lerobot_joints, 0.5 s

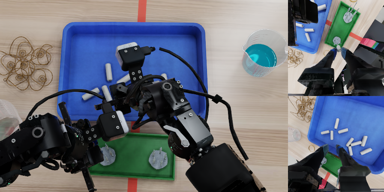R joints 28 8 -44 69 39 -8 -53, 331 25 87, 32 40 -86, 43 -87 -25, 20. L joints -21 -41 56 112 -38 -9 71, 202 63 120, 12 -28 -95, -90 -43 1, 12. Camera 53 -39 900, 32 2 -95, 7 -100 0
{"right_j1.pos": 27.7, "right_j2.pos": 8.0, "right_j3.pos": -44.2, "right_j4.pos": 68.9, "right_j5.pos": 39.0, "right_j6.pos": -8.3, "right_j7.pos": -53.2, "right_grip.pos": 22, "left_j1.pos": -21.0, "left_j2.pos": -41.4, "left_j3.pos": 55.6, "left_j4.pos": 111.8, "left_j5.pos": -38.1, "left_j6.pos": -9.2, "left_j7.pos": 70.9, "left_grip.pos": 13}

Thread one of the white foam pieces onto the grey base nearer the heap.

{"right_j1.pos": 27.7, "right_j2.pos": 8.0, "right_j3.pos": -44.2, "right_j4.pos": 68.9, "right_j5.pos": 39.0, "right_j6.pos": -8.3, "right_j7.pos": -53.2, "right_grip.pos": 21, "left_j1.pos": -21.3, "left_j2.pos": -41.7, "left_j3.pos": 58.1, "left_j4.pos": 109.9, "left_j5.pos": -36.9, "left_j6.pos": -8.5, "left_j7.pos": 67.7, "left_grip.pos": 8}
